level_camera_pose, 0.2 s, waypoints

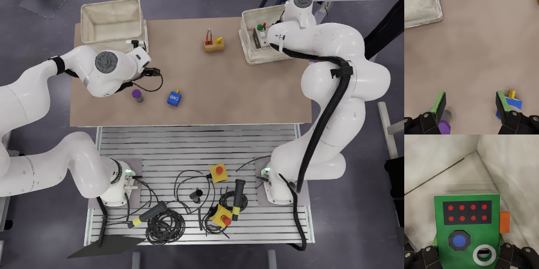R 399 1041 814, 7 97 25, 95 1 -32, 71. L -246 949 559, 16 90 40, 99 -13 -11, 74. Camera 1069, -1 96 28, 100 1 0
R600760453507597525595501468071 L438737390516590540599487489074

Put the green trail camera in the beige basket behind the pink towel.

R600761454507597525595501468031
